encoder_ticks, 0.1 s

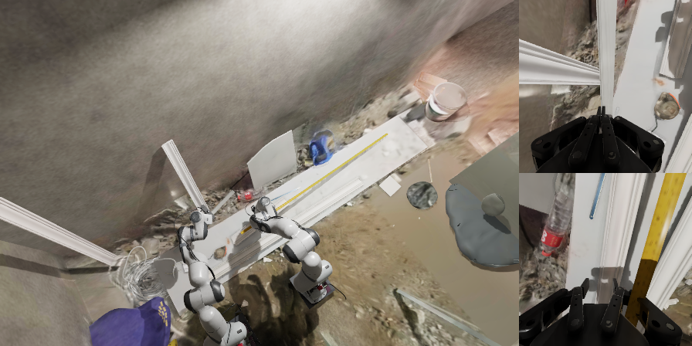R joints -3 15 5 -130 15 149 66, 559 -262 111, 8 15 -99, -97 -22 -11, 53. L joints -7 32 -13 -88 15 129 51, 717 105 212, 19 2 -98, -96 -22 -19, 4. Camera 0 -1 2371, 34 -19 -92, -55 -84 -3
2019,2219,2107,571,2217,3744,2801,53,1972,2413,1899,1046,2219,3517,2626,4

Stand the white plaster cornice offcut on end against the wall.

1985,2244,2114,595,2279,3694,2778,88,2051,2322,1867,934,2124,3615,2680,0
